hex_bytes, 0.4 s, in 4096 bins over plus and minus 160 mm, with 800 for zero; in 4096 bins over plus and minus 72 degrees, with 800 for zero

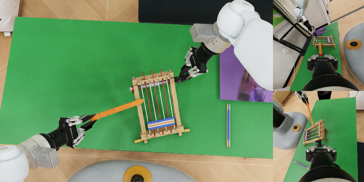R 149 1089 340, -37 89 -27, -20 21 96, 17. L -129 1035 196, 61 59 52, 18 54 -83, 16. Camera 1461, 0 97 26, 100 0 0

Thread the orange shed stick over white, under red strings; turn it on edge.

800800800800800800FFF7FA81789D7FD8017FCFFF
